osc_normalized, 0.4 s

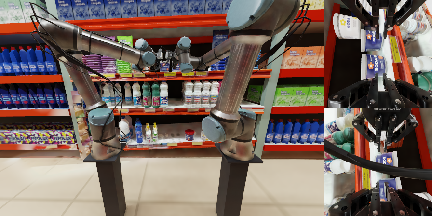R 485 -44 380, 94 17 -30, 32 -9 94, 16. L 513 74 385, 89 -31 -33, -31 10 -95, 15. Camera -559 14 277, 97 4 -25, 4 -100 -2

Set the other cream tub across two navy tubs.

[-0.044, -0.072, -0.107, -0.021, -0.008, 0.024, 0.66, -0.074, -0.063, -0.110, -0.009, -0.011, 0.040, 0.65]
